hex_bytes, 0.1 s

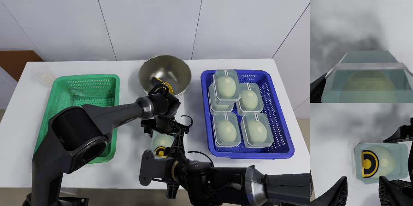R 11 585 142, -27 87 40, 15 -37 91, 36. L 6 684 253, -5 99 -11, 99 3 -17, 82. Camera 728, -3 87 50, 100 4 0

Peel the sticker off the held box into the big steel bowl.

7FA80483F800800800A3E80380181B800800800528
